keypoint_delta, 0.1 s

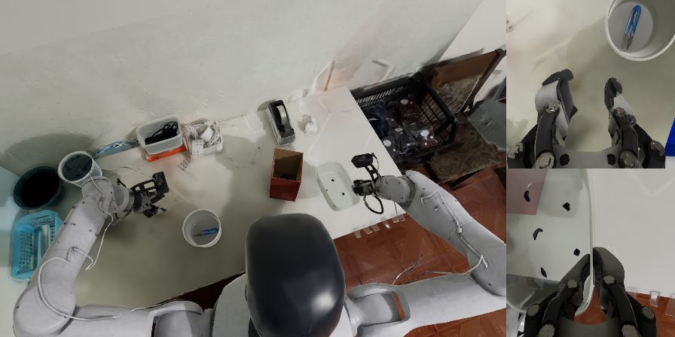R 366 1042 406, -35 87 35, 92 24 32, 2. L -342 995 327, 43 88 19, 41 0 -91, 35. Camera 1188, -1 91 42, 100 1 0

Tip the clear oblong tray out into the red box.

R473437500499500498491500493 L500500500502500496498500504
